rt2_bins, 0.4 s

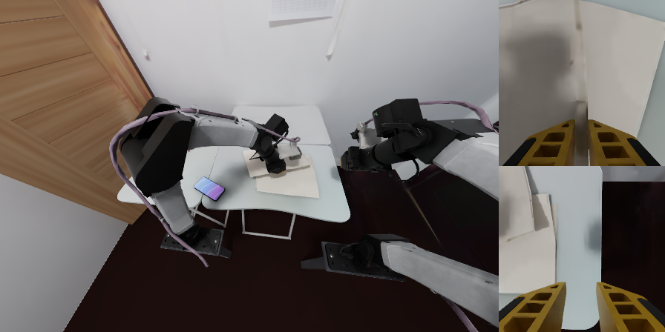R 261 -253 161, 45 0 -89, 1 -100 1, 26. L 289 -29 79, 14 -45 -88, -96 -28 -1, 9. Camera -60 31 554, 59 12 -80, 12 -99 -6

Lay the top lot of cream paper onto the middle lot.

0 128 128 128 128 128 128 185 98 111 128 128 129 103 255
